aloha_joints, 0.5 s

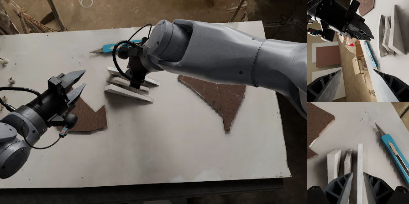R joints -13 -73 -25 -74 70 27 15, 438 80 68, 12 47 -87, 97 -24 0, 16. L joints -19 -27 83 -118 2 14 40, 382 190 160, 75 -51 -42, -38 19 -90, 50. Camera 145 -1 850, 25 1 -97, 0 -100 -1
[-0.335, -0.474, 1.443, -2.061, 0.038, 0.249, 0.700, 0.63, -0.230, -1.266, -0.444, -1.286, 1.228, 0.480, 0.258, 0.21]

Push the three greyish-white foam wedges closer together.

[-0.335, -0.474, 1.443, -2.061, 0.038, 0.249, 0.700, 0.65, -0.223, -1.259, -0.438, -1.301, 1.238, 0.490, 0.244, 0.72]
